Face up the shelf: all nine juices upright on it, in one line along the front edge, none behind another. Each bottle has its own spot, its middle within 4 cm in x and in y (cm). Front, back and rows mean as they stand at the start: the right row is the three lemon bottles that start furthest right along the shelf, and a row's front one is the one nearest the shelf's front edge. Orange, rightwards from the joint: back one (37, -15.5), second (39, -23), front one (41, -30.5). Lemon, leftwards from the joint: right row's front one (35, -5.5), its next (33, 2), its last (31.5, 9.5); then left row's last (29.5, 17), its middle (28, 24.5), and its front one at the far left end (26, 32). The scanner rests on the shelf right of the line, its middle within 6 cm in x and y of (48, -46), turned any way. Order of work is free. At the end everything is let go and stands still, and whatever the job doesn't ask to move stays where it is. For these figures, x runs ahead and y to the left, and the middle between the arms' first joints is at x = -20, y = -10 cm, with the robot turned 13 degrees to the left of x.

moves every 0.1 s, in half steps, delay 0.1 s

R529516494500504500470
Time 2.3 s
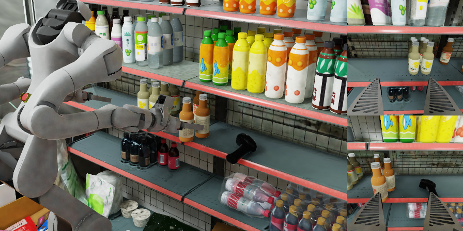C522 R519670649560537571577499436119e401618541 L418668731561537570576499435119e328615597

R556530490498506501470
R584542489500508503487
R596546489501510502500
R602548489501510502500e564588531
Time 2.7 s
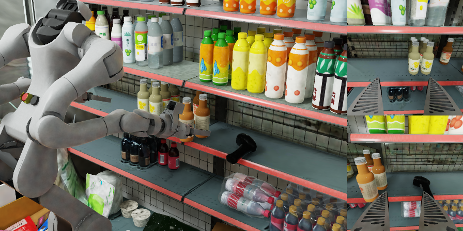C522 R532677645563539568574499432087e406629544 L418668731561537570576499435119e328615597

R600548490501510502500e570580528
R599546492500510500500
R598544490500510500500
R579534492501508502500
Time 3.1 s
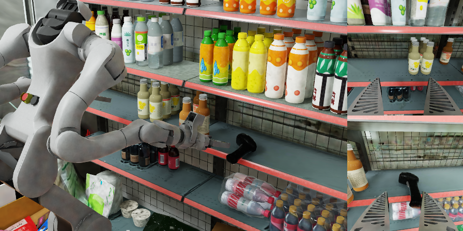C522 R551688642567540563569499427087e418643551 L418668731561537570576499435119e328615597

R560526495501506502500
R533512499
R511500504
R501498502
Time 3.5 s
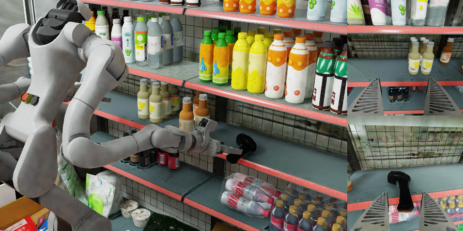C522 R561692641569540560566500425087e427651555 L418668731561537570576499435119e328615597

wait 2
R520514515495498507500
R537532529489498512500
R547534539487498513500
R544528539489498512500
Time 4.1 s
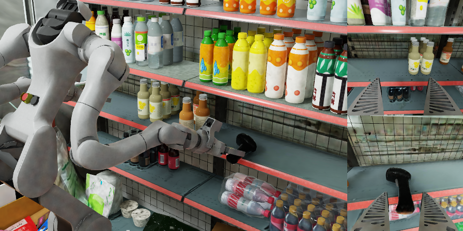C522 R565697644566547559567500425087e434654558 L418668731561537570576499435119e328615597

R538520531492498509500
R530518524494500508500
R524516519495500507500
R516514520497500505500
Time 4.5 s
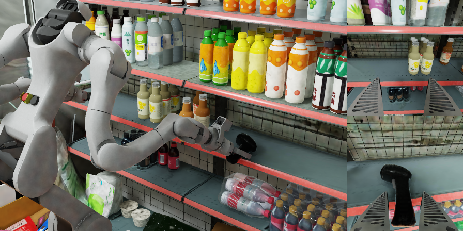C522 R572702649562555556567500426087e447659564 L418668731561537570576499435119e328615597

R511510517497500503500
R503504510498500501460
R501500504498500501460
R498502501498500501460
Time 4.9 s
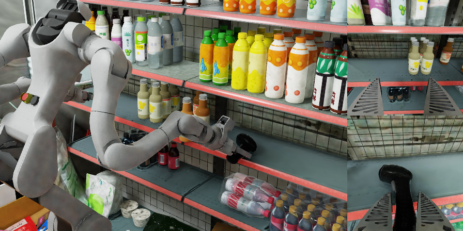C522 R574704651561557555567500426064e451661567 L418668731561537570576499435119e328615597

R498500501500500500460
R498502501500500500460
R498502501500500500460
R498484501
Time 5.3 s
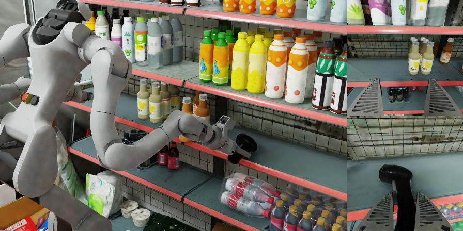C522 R574704651561558555567500426060e451661567 L418668731561537570576499435119e328615597

R498466501
R503472500
R506486501
R504494499
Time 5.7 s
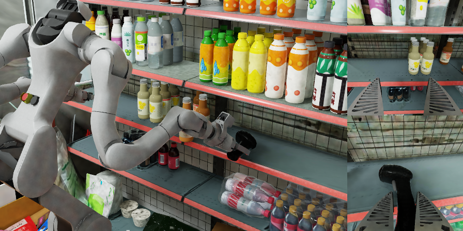C522 R573700652560558555567500426060e452661568 L418668731561537570576499435119e328615597

R504494499
R504494499
R504494499
R504496499
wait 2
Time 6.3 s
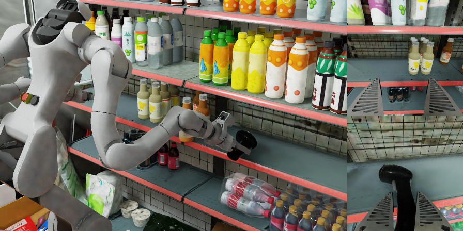C522 R573700652561558555567500426060e453661568 L418668731561537570576499435119e328615597

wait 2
R534500501
R565500501
R592498502
R603496506
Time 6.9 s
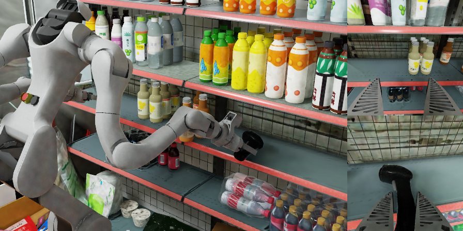C522 R582700651560558554567500426060e460661570 L418668731561537570576499435119e328615597

R603494506
R598494506
R576498505
R558500504
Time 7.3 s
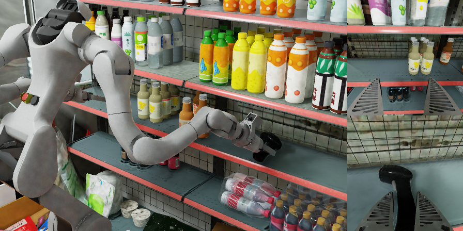C522 R601701652560558555567501426060e475660574 L418668731561537570576499435119e328615597

R527510504
R508514504
R498512504
R497506503
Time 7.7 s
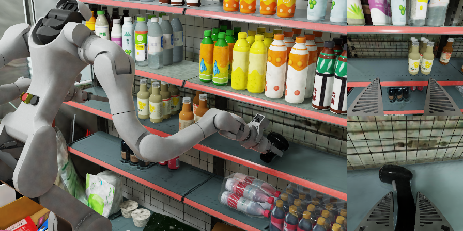C522 R607702652561558555566501425060e479659576 L418668731561537570576499435119e328615597

R497504503
R497504503
R497504503
R497504503
R497504503
R498504501
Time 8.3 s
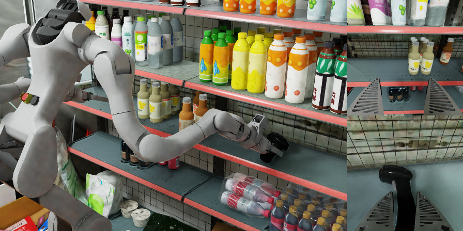C522 R606702652561557555567500426060e479659576 L418668731561537570576499435119e328615597

hold
hold
hold
hold
R497502500500500500530
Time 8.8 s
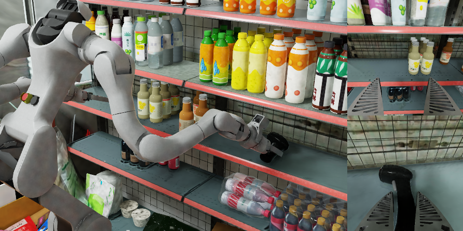C522 R606702652561557555567500426059e479659576 L418668731561537570576499435119e327615597

R496502498500500500530 L499500498
R480482488505498493526 L508500504503500497460e463506528
R464458478511496486505 L517498512506500495460e453518541
R440444480518494480500 L534498513508504494464
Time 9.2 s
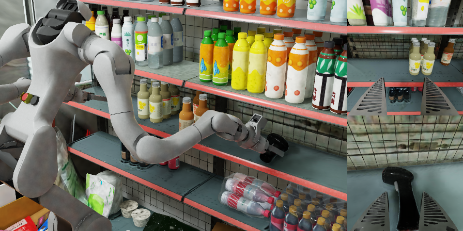C522 R604700652562554557568500426087e475660573 L418668732560536571577499436086e325616600

R418438492520492481500 L538496518511504491487
R409444505520492484500 L540494524514502489494e485546545
R408452513517492486500 L543494527514502489500e483550552
R402462523516492487500 L549494525514504489500
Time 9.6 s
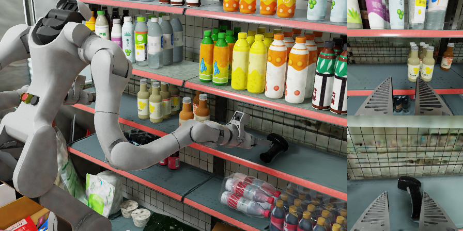C522 R589687652565537567572500430087e456660564 L425669736563527573576499435061e322623607

R399470528514494486500 L547492526513504487500
R401478527514496486500 L544494526514502489500
R402480526514496489500 L546492527514502489500
R403480527512496490474 L544492529514502489500e515550547
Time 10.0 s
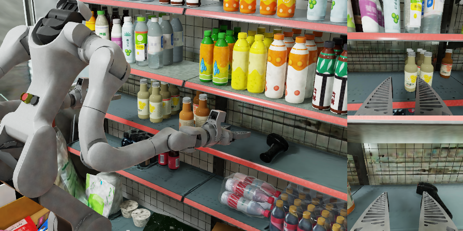C522 R568682660564523574576500435087e437656561 L434668741566515573574499433061e324633615

R403480527514496489474 L544492529516502487500e515550550
R405478526514496489490 L544494526516502487500
R407480525514498489500 L544492526513502487500
R407476525514496489500 L544492526513502487500
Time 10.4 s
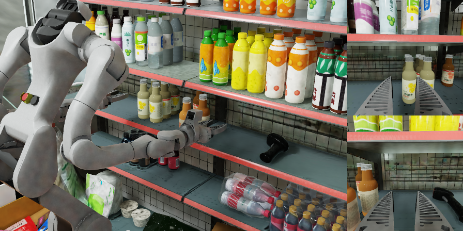C522 R548677668562510578578500438060e422650560 L442668746568503573573499432061e328643623

R407474522516496487500 L544492529514502489500
R409474525516496487500 L540492527514502489500
R410476529517496489500e478482495 L539490522512502490500
R414480534515496490500e490492498 L534492519511502491500
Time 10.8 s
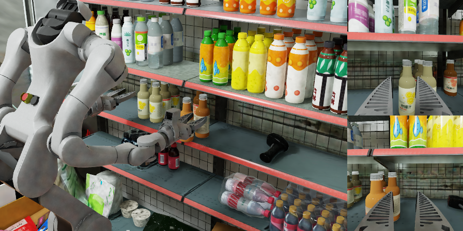C522 R528672675559496581581500441060e413645560 L450668751569491572573499431061e335651631

R417484537514494489500 L530492517509502492500
R438490532511496491500 L524494514508500494500
R460490527509498492500 L520494509506500495500
R483492514505500496500 L512496506
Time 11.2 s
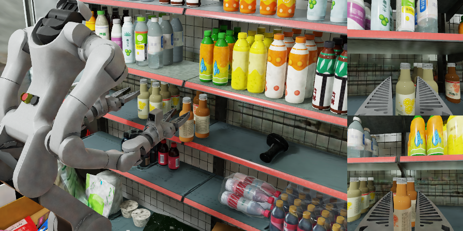C522 R512670683555485582583500445060e411644562 L455667754568484571572499431061e340655637

R500494503e509504495 L505496503
R504494499e509504492
R504496499
R504496499
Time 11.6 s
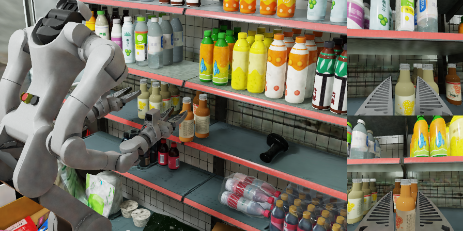C522 R510669684554484582583499445060e412645562 L456667754568483571572499431061e341656639

R506498498
R504498499
R504498499
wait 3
R516500520 L517500517500504500500
R528500541 L535500533
R535500552 L541502547500504500500
R532498549 L538500544
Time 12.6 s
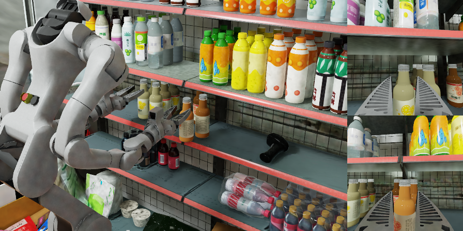C522 R514669689555484582583500444060e414648565 L461666758570483570571500429061e344658643

R524498539e532524518 L530500537500502500500
R519500533e532520510 L525502531
R516502529 L520502525
R512500524 L516502520
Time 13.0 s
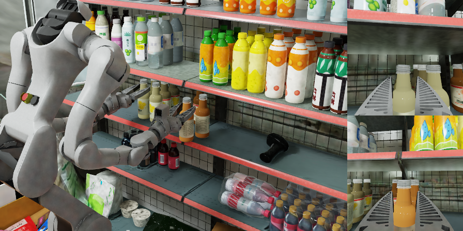C522 R520669696555483582583499444060e419652569 L467666765571482569570500428061e348661649

R504500515 L510504512
R501500507501500502476 L504504507498502501476
R498502504501500502476 L501506504498502501476
R498502501500500500491 L498504504497500500491
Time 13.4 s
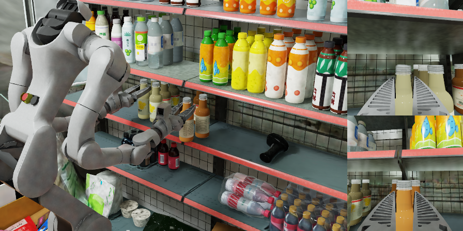C522 R521668699555483582583500444044e421653571 L469666766571482568569501428043e350661652

R497502500 L497504503
R497502500 L497504503
L497504503
R497486500 L498486501500500500507
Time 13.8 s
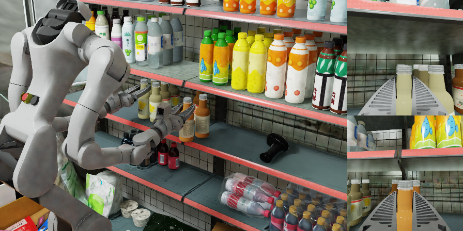C522 R521668699555483582583500444040e421653571 L469666767571482568569500428040e350661652

R497470500 L498470501
R497474500 L497474500
R496488501e504500492 L499488498
R496496501e506502492 L499496498
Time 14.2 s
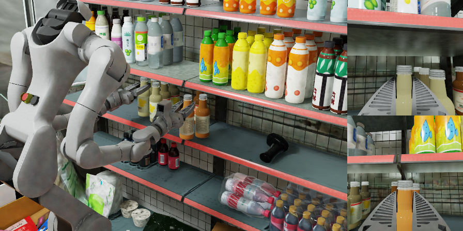C522 R521665699555484582583500444040e420653570 L469663767571483568569500428040e349661651

R499494498 L499494498
R499494498 L499494498
R499494498 L500496500
R499494498
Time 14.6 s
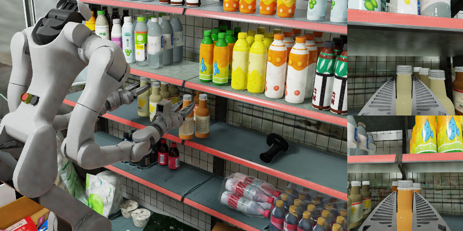C522 R521665699555484582583500444040e420653569 L469663767571483568569500428040e349661651

R500496500
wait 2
R500498500500500500507
R522498477 L480498504500498500500
R543500455500502500500 L461498509
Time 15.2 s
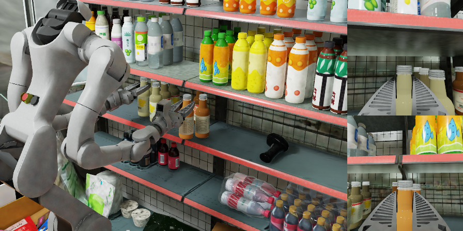C522 R521665699555483582583500444040e421653569 L468663767571483568569500428040e349661651

R565502450499504498500 L443500518500496500500
R572500459499504498500 L436500526500494500500
R586498469500506497500 L435498535500494500500
R592498479 L438498535500494500500
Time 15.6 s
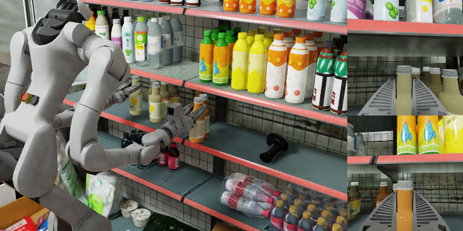C522 R535665689557483580581500442040e426654566 L456663772569483571572500430040e344660650

R597496480500506500500 L439498536500494500500
R602496479500506500500 L442500537500494500500
R598500477499506498500 L450504533500494500500
R595500474499506498500 L456510528
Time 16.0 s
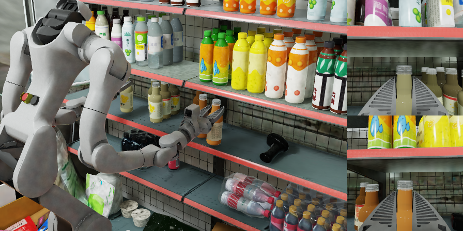C522 R554665684561483578579501438040e435658569 L444663780565483574575500434040e340658651

R572504480 L468510521499496498500
R551506487499504498500 L477506516
R529508494 L489508509
R515508496 L495514504
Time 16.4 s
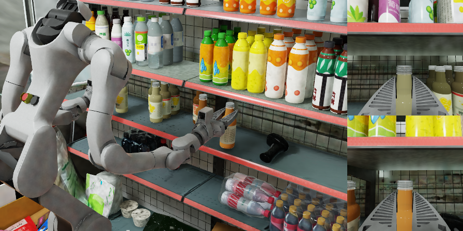C522 R566668680563484576577500436040e442661571 L438665784564483575576500436040e339658652

R507502496 L500508500
R504500499
R506500501
R506500501
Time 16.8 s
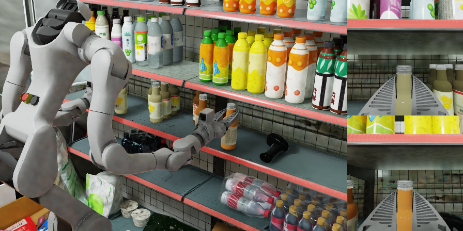C522 R567668680563483576577500436040e443661572 L437666784563483576577500436040e339658652

R504500499
R504500499
R504500499
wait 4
R499500498500500500521 L500500500500500500521
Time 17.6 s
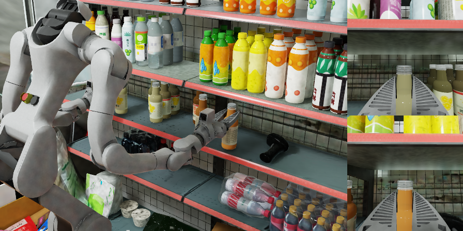C522 R567668680563483576577500436040e443661572 L437666784563483575577500436040e339658652

R499500498500500500521 L499500498500500500521
R484500480500500500513 L482504478500500500512
R467502463 L466504458
R455508454 L461508446498504501500
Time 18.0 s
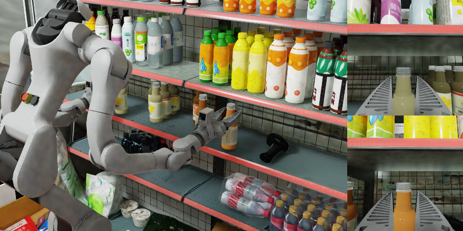C522 R566667678563482576577499436060e442660570 L436665781563482575576499436059e338657650

R452510454 L463510442500508503500
R446510475500498503500 L490510441500512503500
R442510496 L516510438500514503500
R430508528500496500500 L549508447498514501500
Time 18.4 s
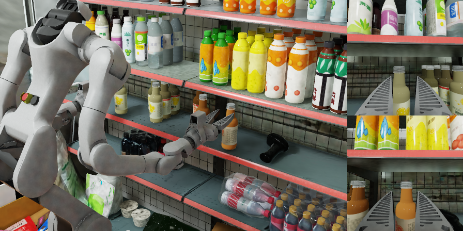C522 R556667672563483576577499436060e434657565 L432665770568482571572500431059e332654644

R424508546501496502500 L570506459498512501500
R423506558500496503500 L590506484500512503500
R426506561500496503500 L598506510500512503500
R434508562500496503500 L598508526500512503500
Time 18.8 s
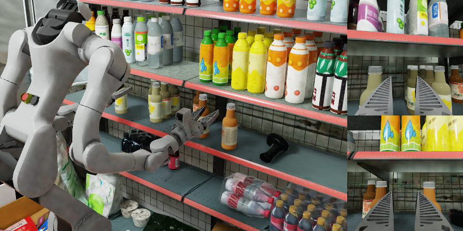C522 R541667682560482578579499439060e427655567 L447665763574482564565499424059e335655646

R440508562500496503500 L596506533500512503500
R455506549 L577504528500510503500
R466506538501498502500 L560504520501508502500
R481506521 L532508510
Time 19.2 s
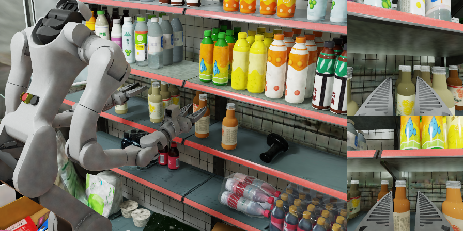C522 R530668693558483580581499441060e423654571 L464666769579482559560499420059e343660657

R494502508 L511506504
R497500503 L503506500
R497500503 L502508499
R497500503 L502508499
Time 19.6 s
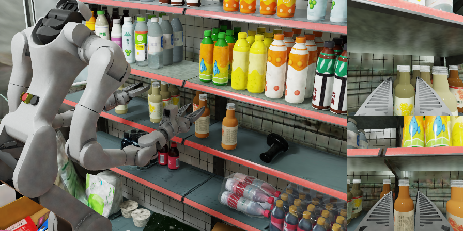C522 R529669695558483580581500441060e423655572 L467666770579482558559499419059e345661659

R497500503 L502504499
hold
hold
hold
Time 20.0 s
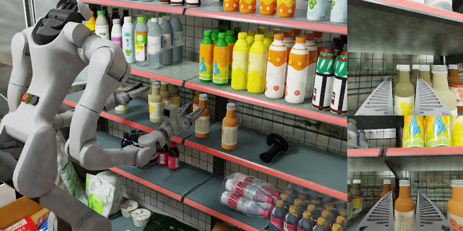C522 R529669695558483580581500441060e423655573 L467666770580482558559499419059e346661660

hold
R514502520 L520502515498506501500
R527502540 L541502531498510501500
R533500550 L547498542500508500500
R534498547 L546494537502506499500
R526498538 L538494531
